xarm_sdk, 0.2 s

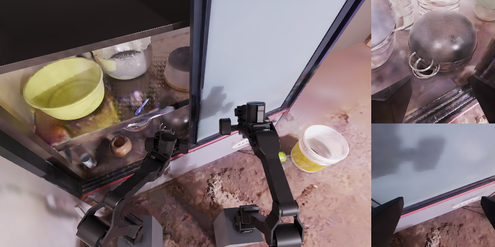R 349 -230 276, 75 1 -66, 0 -100 -1, 86. L 364 64 158, 85 -13 -52, -15 -99 0, 65. Camera -98 18 932, 57 -4 -82, -8 -100 -1
right.set_servo_cartesian([348.6, -230.3, 275.6, -178.9, -49.0, -1.1])
right.set_gripper_position(850)
left.set_servo_cartesian([363.6, 63.5, 157.9, -179.8, -58.9, -9.0])
left.set_gripper_position(639)

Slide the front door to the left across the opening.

right.set_servo_cartesian([348.6, -230.3, 275.8, -178.9, -49.1, -1.1])
left.set_servo_cartesian([359.5, -22.8, 148.9, -180.0, -56.1, -18.1])
left.set_gripper_position(644)
